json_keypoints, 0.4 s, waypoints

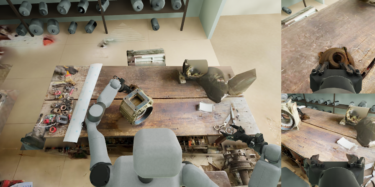R 297 -567 196, 69 40 -60, 50 -86 1, 89. L 777 95 23, 43 -43 -79, -71 -70 0, 33. Camera -96 3 1285, 55 1 -84, -3 -100 -3
{"right": {"points": [214.2, -614.8, 268.4, 269.9, -520.1, 195.5, 324.9, -614.7, 196.7]}, "left": {"points": [725.1, 147.1, 118.5, 758.0, 76.8, 23.2, 795.5, 113.9, 23.4]}}

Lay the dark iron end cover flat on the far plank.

{"left": {"points": [725.3, 145.0, 117.7, 769.7, 85.8, 22.7, 783.9, 99.8, 22.7]}}
